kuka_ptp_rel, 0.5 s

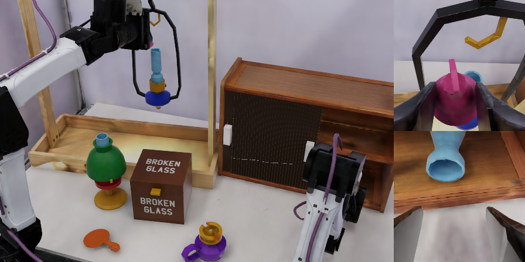R joints -11 120 33 79 -1 1, 453 -386 49, 98 -17 -14, -18 -98 -3, 62. L joints -22 95 106 -20 -23 -4, 483 183 431, 99 3 -15, 3 -100 1, 36. Camera -545 -301 884, 79 26 -55, 31 -95 0

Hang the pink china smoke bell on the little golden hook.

R: GRIP(61.6)
L: PTP_REL {A1 0.33, A2 0.77, A3 0.72, A4 0.29, A5 0.39, A6 -0.06}
L: GRIP(24.8)
